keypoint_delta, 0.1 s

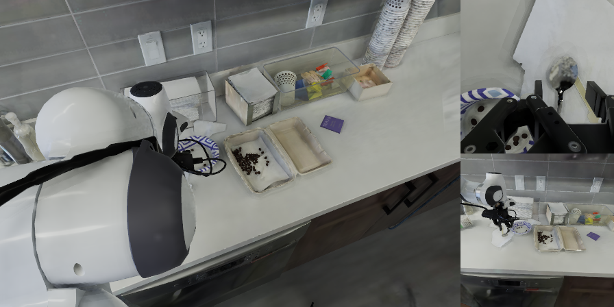R -182 770 490, 0 100 0, -98 0 -18, 52. Camera 998, 0 80 60, 100 0 0

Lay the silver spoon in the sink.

R496525493505500499496500501
